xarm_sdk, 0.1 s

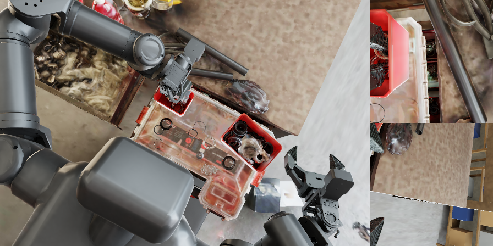R 378 -342 183, 78 21 -58, 27 -96 2, 95. L 334 85 60, -1 0 -100, -3 -100 0, 19. Camera 148 -50 1061, 12 7 -99, 50 -87 0
right.set_servo_cartesian([377.8, -342.1, 183.3, 178.4, -54.2, 16.7])
right.set_gripper_position(850)
left.set_servo_cartesian([333.6, 84.5, 59.8, -179.9, 0.4, -1.5])
left.set_gripper_position(172)

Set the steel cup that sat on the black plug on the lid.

left.set_servo_cartesian([333.7, 84.4, 54.7, -179.9, 0.5, -1.5])
left.set_gripper_position(174)
